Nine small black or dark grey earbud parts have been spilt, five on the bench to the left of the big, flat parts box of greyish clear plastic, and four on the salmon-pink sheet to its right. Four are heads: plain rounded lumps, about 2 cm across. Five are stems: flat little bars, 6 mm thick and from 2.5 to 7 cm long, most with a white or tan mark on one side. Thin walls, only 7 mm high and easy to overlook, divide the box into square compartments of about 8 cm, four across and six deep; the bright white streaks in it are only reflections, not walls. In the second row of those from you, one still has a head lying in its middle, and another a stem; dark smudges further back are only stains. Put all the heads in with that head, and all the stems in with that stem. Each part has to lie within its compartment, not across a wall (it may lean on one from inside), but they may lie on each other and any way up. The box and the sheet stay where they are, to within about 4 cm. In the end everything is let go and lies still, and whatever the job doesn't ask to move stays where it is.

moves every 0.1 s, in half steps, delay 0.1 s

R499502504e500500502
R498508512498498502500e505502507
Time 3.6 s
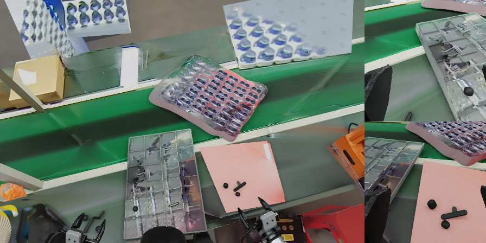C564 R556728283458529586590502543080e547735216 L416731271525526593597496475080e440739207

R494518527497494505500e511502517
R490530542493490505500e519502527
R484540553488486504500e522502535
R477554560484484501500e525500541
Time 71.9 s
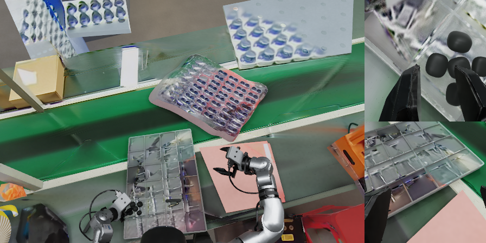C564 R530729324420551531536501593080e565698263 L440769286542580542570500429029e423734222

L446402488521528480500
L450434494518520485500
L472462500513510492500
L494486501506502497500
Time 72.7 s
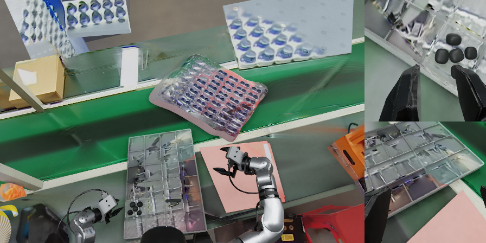C564 R530729324420551531536501593080e565698263 L434755285554572543560502420029e419729220

hold
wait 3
L494504499498500498500e498498500
L479514495496494499500e497494494
L455530487492486499500e496490486
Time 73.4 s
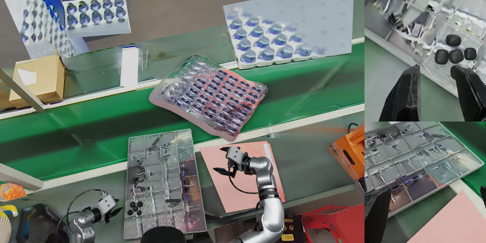C564 R530729324420551531536501593080e565698263 L433756284555572543561501421029e419729219

L434542478490476500500e494484477
L412548471490470502500e494480475
L399550461492464501500e494476473
L389548453493460505500e494474473
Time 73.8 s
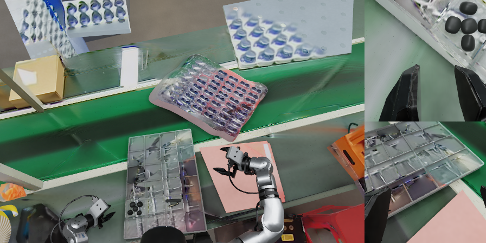C564 R530729324420551531536501593080e565698263 L420764279547576545573495432029e418726216

L384542445495458507500e494472475
L388532443496460511500e495474479
L398524443498464512500e495476483
L417514450498472512500e496480486
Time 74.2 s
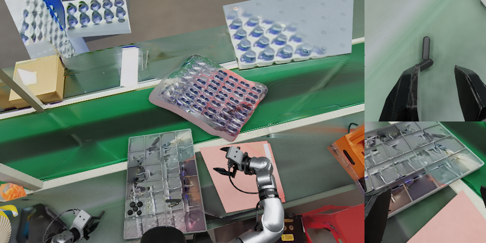C564 R530729324420551531536501593080e565698263 L401772268532580551587496451029e417722211

L442506467499480508500e497486492
L469500483501490504500e497494496
L485498494
L491498497
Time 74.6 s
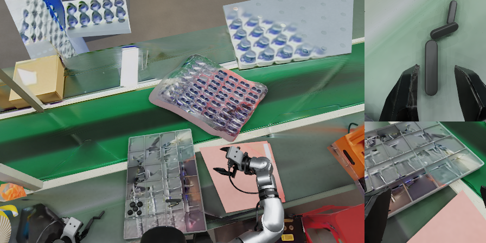C564 R530729324420551531536501593080e565698263 L395772265526581553591499458029e417720210

L495500497
L496500499
L496500499
L496500499
hold
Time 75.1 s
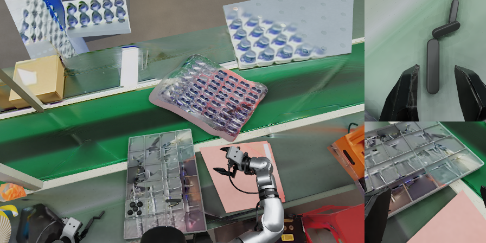C564 R530729324420551531536501593080e565698263 L394772264525581553591499458029e417720210

hold
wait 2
L501514506
L504526512500504500500
L505540505
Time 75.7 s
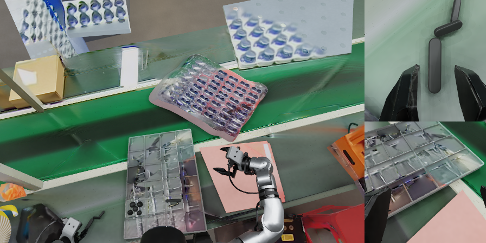C564 R530729324420551531536501593080e565698263 L394773266525580555591500458029e417721211

L505548495
L504542489
L503534491
L503522491496502501471
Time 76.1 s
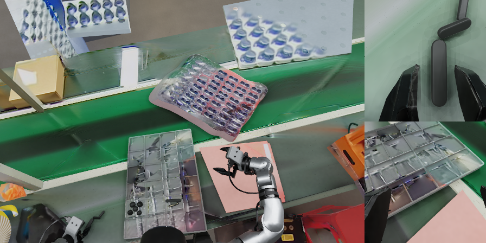C564 R530729324420551531536501593080e565698263 L394779266526580554590500457029e417723214

L505514493496502501471
L505510495498502500484
L505508495498502500488
L505508495498502500488
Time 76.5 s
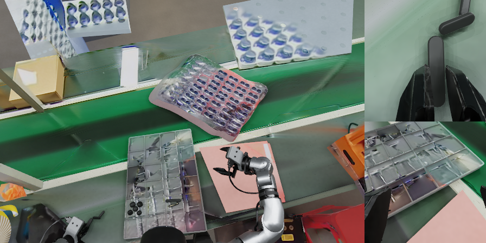C564 R530729324420551531536501593080e565698263 L394779266526580554590500457013e417724215

L505508495496500501488
L505472495497500505490
L504436497497498509490
L527408516503498518490
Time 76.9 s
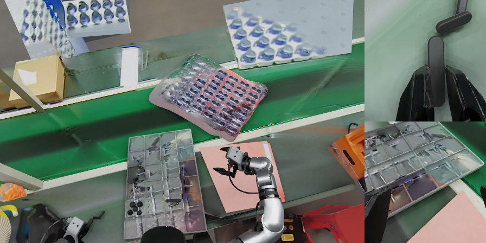C564 R530729324420551531536501593080e565698263 L395778264524582552590501457013e417723212

L551394551512498524490
L581396562511498529490
L591398561509496529490
L563432539507496519490
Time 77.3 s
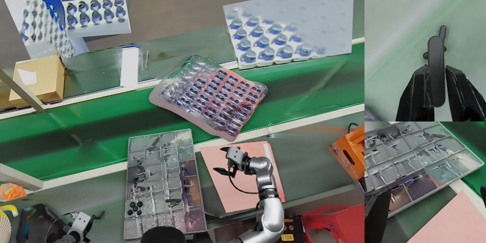C564 R530729324420551531536501593080e565698263 L406761271510584554590516459013e418715204

L529466516504498510490
L502490502
L498494502
L498494502
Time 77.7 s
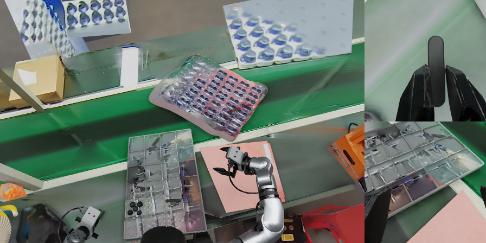C564 R530729324420551531536501593080e565698263 L409757273506584555589520459013e418714204

L498496502
L498496502
hold
hold
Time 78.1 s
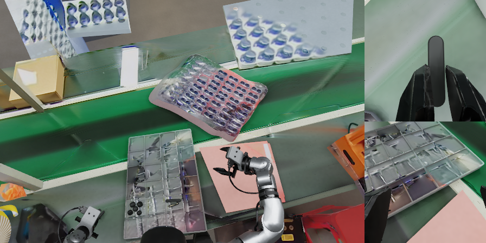C564 R530729324420551531536501593080e565698263 L409757273506583555589521460013e417714205

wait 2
L504502501e500502502
L513508506499504496490e499508504
L528516512500506490490e500516510
L547528515498510484490e501524516
L564536520497514480490e501532522
L581540526497520478490e501538530
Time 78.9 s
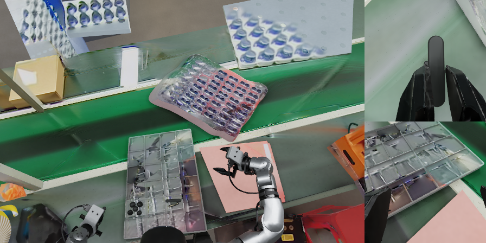C564 R530729324420551531536501593080e565698263 L415758276513582556588516456013e418717207

L593542528496526476490e504540536
L608542528496532474490e505542544
L622538527496536474490e506542550
L634532525496542476490e507540558
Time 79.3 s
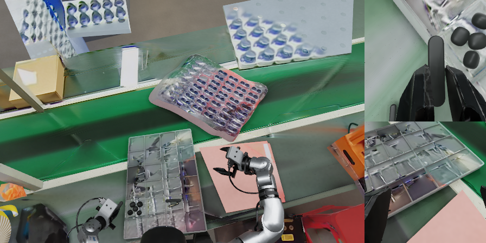C564 R530729324420551531536501593080e565698263 L431764283533577554582504443013e418724214

L641524518497548480490e510538563
L641518510496552485490e511534567
L640514502496554488490e513528569
L634510491497554492490e513520571
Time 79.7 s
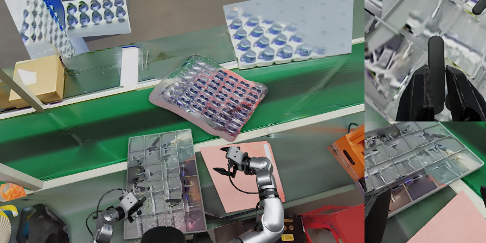C564 R530729324420551531536501593080e565698263 L455765288556571543564496423013e420731225

L625510482497554496490e515514569
L611506474500554500490e515510567
L597506471501552504490e516504562
L580506469501548506490e515500556
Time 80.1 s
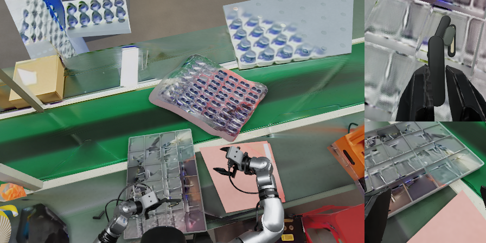C564 R530729324420551531536501593080e565698263 L475765288568569525537496407013e422733237

L566506469501542508490e514498550
L550508472501534508490e512496541
L537508476501528508490e509496531
L524506484501518506490e507498519
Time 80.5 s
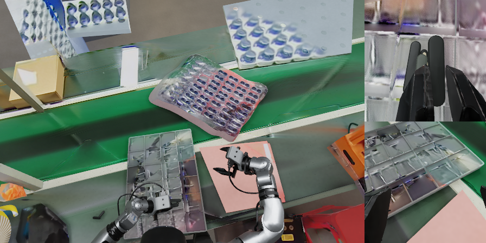C564 R530729324420551531536501593080e565698263 L486765284570571510516499401013e424733245

L511504492501510504490e504498512
L505502495
hold
hold
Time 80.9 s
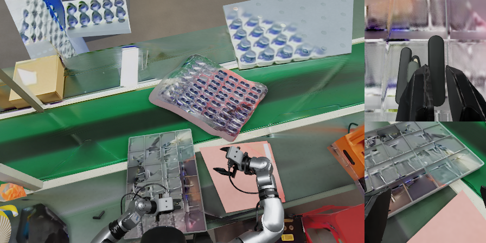C564 R530729324420551531536501593080e565698263 L488766282569572507511498401013e425733247

hold
hold
hold
hold
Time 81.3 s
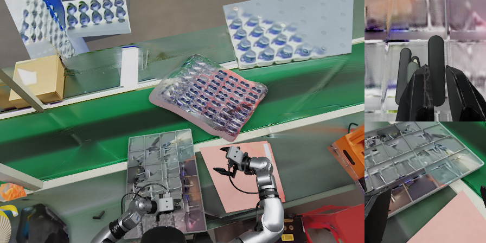C564 R530729324420551531536501593080e565698263 L488766282569572506510499401013e425733247

hold
L502518500
L500536500
L500540500
L500534500
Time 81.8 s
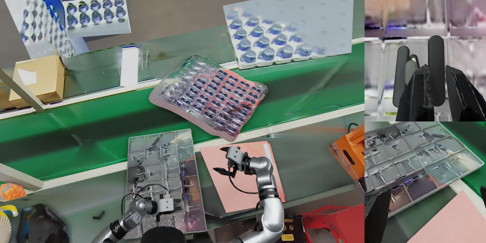C564 R530729324420551531536501593080e565698263 L488770282569572506510499400013e425734246

L502522500
L502516500
L502510498500500498514
L502506498500500498509
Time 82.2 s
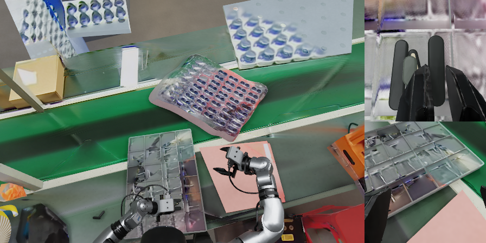C564 R530729324420551531536501593080e565698263 L488773282569572506509499400014e426734245

L502504498500500498507
hold
hold
hold
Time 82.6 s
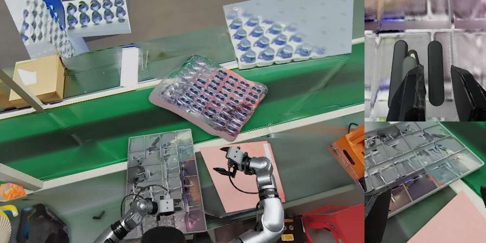C564 R530729324420551531536501593080e565698263 L488773282569572506509500400023e426734245

L500466500499498494500
L502428500500498488500
L481402495500496476500
L460400492501494465500
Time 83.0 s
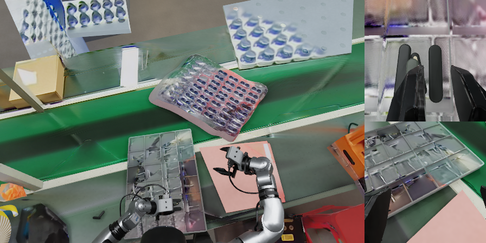C564 R530729324420551531536501593080e565698263 L487765282573568507511499401023e423732242

L440400491504494461500
L437392496507494456500
L458420501509498470500
L483452507507498483500
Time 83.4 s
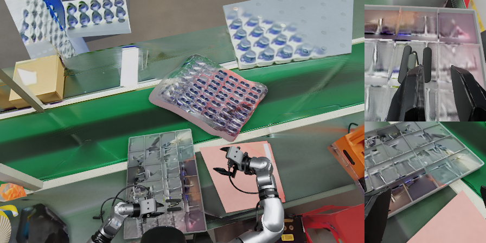C564 R530729324420551531536501593080e565698263 L477753279583554510514496401023e417728234

L497480507503500493500
L498492502
L498496500
L498496502
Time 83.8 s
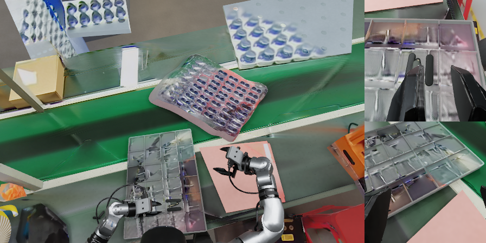C564 R530729324420551531536501593080e565698263 L476749280586550511514498401023e416727232

hold
hold
hold
hold
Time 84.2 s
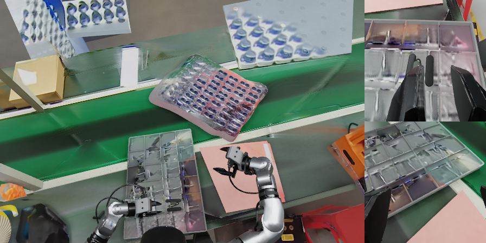C564 R530729324420551531536501593080e565698263 L476749280586550511514497401023e416727232

hold
L474516512497490509500e497498494
L402558536489464530500e493490481
L301604548475432559500e488482463
L211626529462406579500e487474454
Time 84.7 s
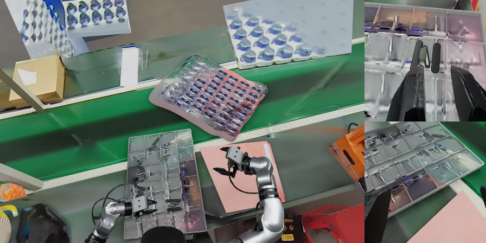C564 R530729324420551531536501593080e565698263 L463757284576562521532494405023e415726230

L284582514473432557500e491482469
L270560478471430557500e491480471
L273542447468432556500e492478473
L289532434468436552500e492476473
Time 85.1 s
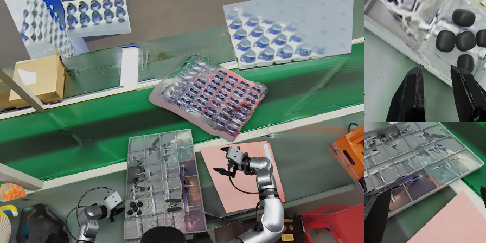C564 R530729324420551531536501593080e565698263 L428770283542585531567494426023e414723225

L381508462484466529500e496488488
L451500485494486513500
L481500495497496507500
L489502496
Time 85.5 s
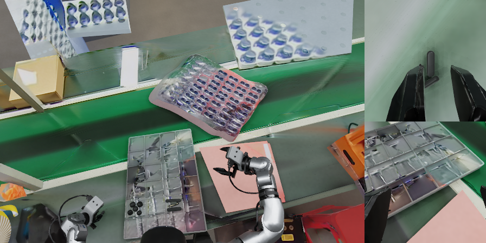C564 R530729324420551531536501593080e565698263 L408772277522593528581498441023e413720222

L489502496
L489502496
L493502497
L495500497
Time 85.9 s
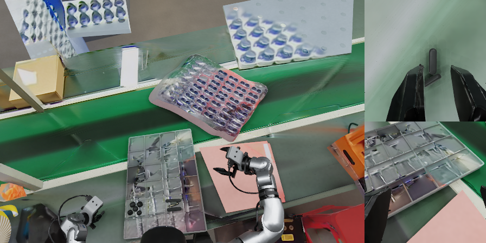C564 R530729324420551531536501593080e565698263 L407773277521594528581499442023e413720222

hold
hold
hold
hold
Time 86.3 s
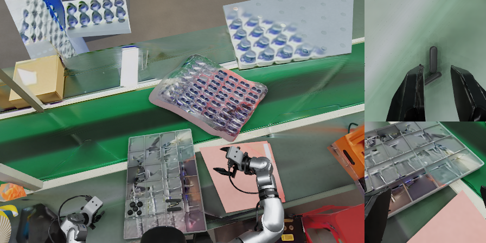C564 R530729324420551531536501593080e565698263 L407773277521594527581499442023e413721222

L503514508
L508528513
L508540511
L506544501
L504536497
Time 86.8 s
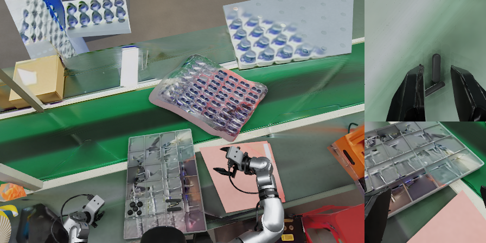C564 R530729324420551531536501593080e565698263 L407777278520594527582499442023e414723224

L504528499
L504516501502502500478
L505510503502502500478
L504506501502502500489
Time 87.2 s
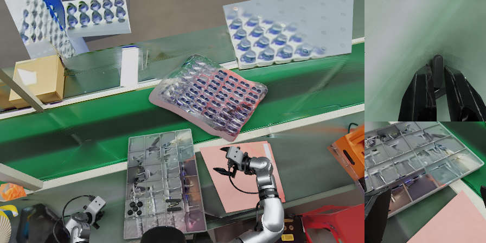C564 R530729324420551531536501593080e565698263 L407780278520594527581499442009e415724224

L504506499500500500493
L504506499500500498493
L506506499500500498493
L506470499496508501493
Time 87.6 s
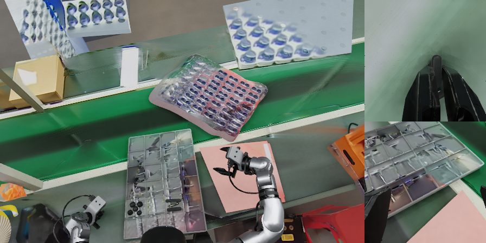C564 R530729324420551531536501593080e565698263 L407780278520594528581500442007e415723224

L506434497493514505493
L534408509489526508493
L563404528489534510493
L592410534485538510493
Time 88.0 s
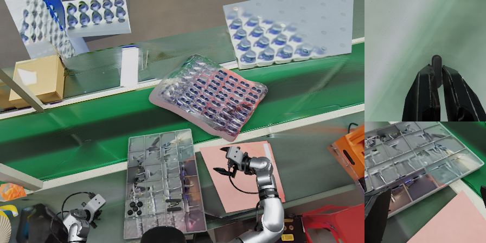C564 R530729324420551531536501593080e565698263 L409770279517596522575502434007e412718226

L604420528481540511493
L570456507483524507493
L533492489486510502493
L503510483490500502493
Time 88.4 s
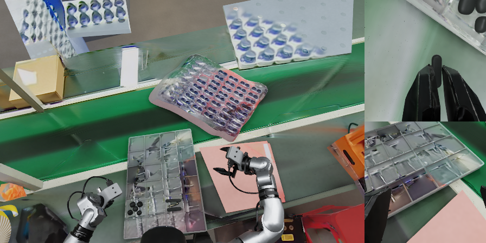C564 R530729324420551531536501593080e565698263 L423757285515598513560501420007e410711237

hold
hold
L498494502
L498494502
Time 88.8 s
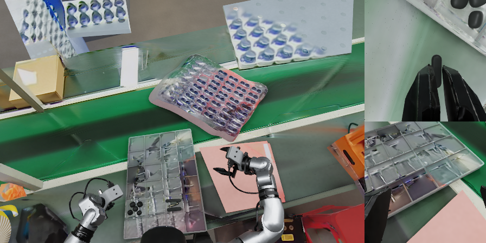C564 R530729324420551531536501593080e565698263 L424758284515598510560499420008e410711237

L498496502
L499498504
L501498504
hold
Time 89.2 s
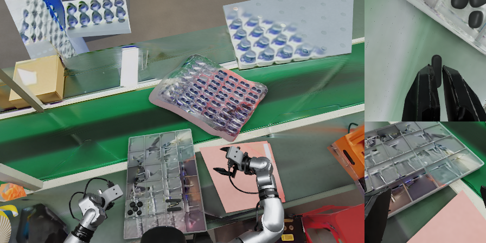C564 R530729324420551531536501593080e565698263 L424757284515598510559499420008e410711237

hold
hold
L510508500499502496493e502508502
L541524506500512488493e507524509
L587544515502528477493e518546522
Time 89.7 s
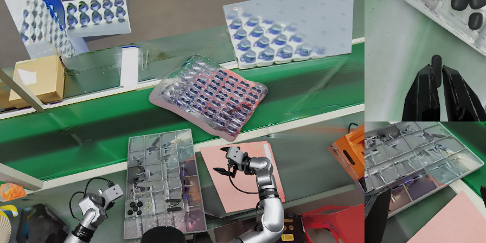C564 R530729324420551531536501593080e565698263 L426758284518598510558497419008e411713239

L637554521505544469493e530564536
L677554517508556462493e542570548
L703540506510566460493e555568556
L713522491512570462493e562560559
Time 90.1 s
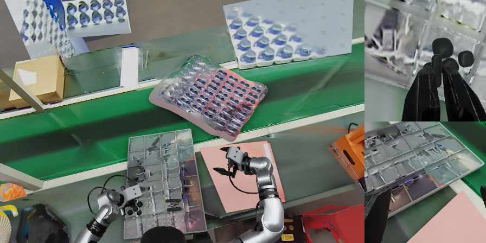C564 R530729324420551531536501593080e565698263 L450766288538592507536492407008e416722244

L701506478515568465493e565548554
L663496470514558473493e556532544
L611494470511542480493e539518528
L556496481507522491493e518508513
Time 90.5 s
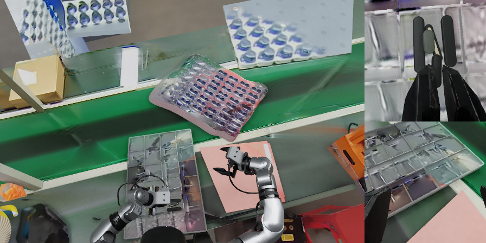C564 R530729324420551531536501593080e565698263 L483766286557582496496498400008e426730253

L522498488501510496493
L513496494499506496493
L511496494
L511494494
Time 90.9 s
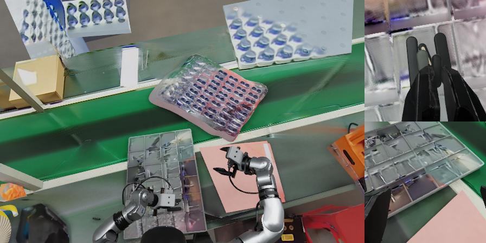C564 R530729324420551531536501593080e565698263 L485767285558582496494499400008e428731254

L511494494
L509496494
L507496495
L505496495
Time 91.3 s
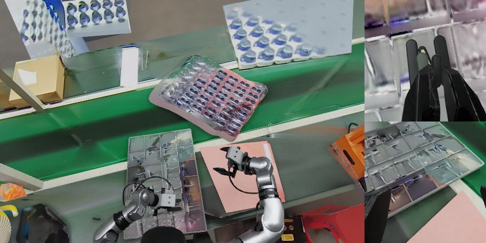C564 R530729324420551531536501593080e565698263 L486766285558581495493499400008e428731255

L502498498
hold
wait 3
L505514503
L509526505
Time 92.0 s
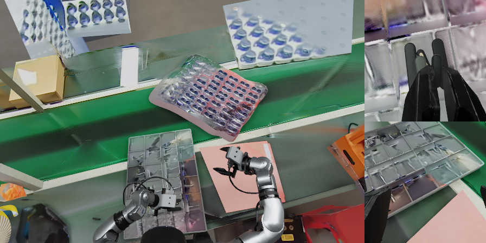C564 R530729324420551531536501593080e565698263 L486766284559581494492499400008e428731255

L507534503
L500536502
L496528503
L498518502
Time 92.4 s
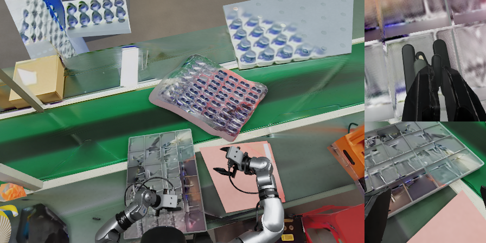C564 R530729324420551531536501593080e565698263 L488771284559580494492498400008e429733254

L498510502502500502514
L498506502502500502509
L498506500502500502506
L498504500
